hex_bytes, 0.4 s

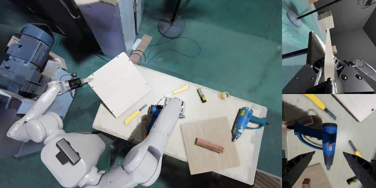R 161 930 69, 0 100 0, 21 0 98, 82. L -343 952 292, 94 15 31, 22 -95 -21, 16. Camera 1068, 0 98 19, 100 0 0

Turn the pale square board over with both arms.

80080080080080080000074C44880A6B7849596FFF
